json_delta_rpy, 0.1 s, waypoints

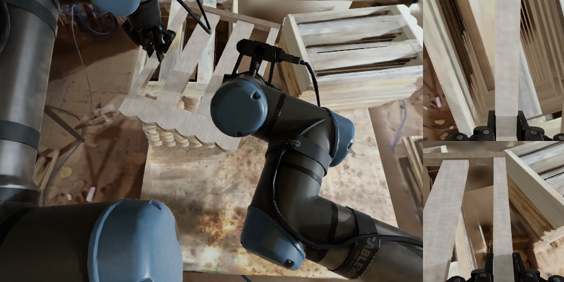R 574 132 346, 70 -23 -68, -31 -95 0, 23. L 662 393 343, 1 0 -100, -32 -95 0, 23. Camera 190 222 835, 41 2 -91, 4 -100 -1

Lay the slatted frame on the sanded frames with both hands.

{"right": {"position": {"x": 27.9, "y": 6.0, "z": -0.9}, "rotation": {"roll": 0.0, "pitch": -0.2, "yaw": 2.4}, "grip": 0.00}, "left": {"position": {"x": 14.9, "y": 8.9, "z": -0.4}, "rotation": {"roll": 0.0, "pitch": 0.2, "yaw": 3.0}, "grip": 0.00}}
